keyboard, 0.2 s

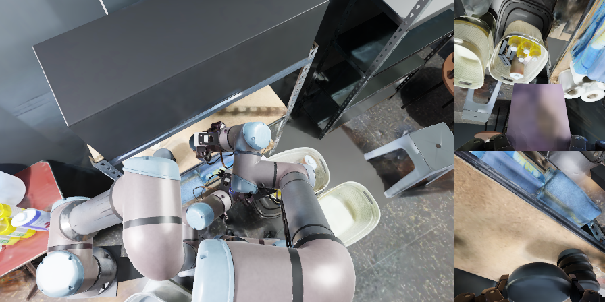R -94 926 389, -59 77 25, -39 1 -92, 72. L 80 1080 284, 55 64 53, -69 0 72, 55. Camera 1057, 0 93 36, 100 0 0

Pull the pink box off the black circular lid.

R> a12 e1 x40 L> x40
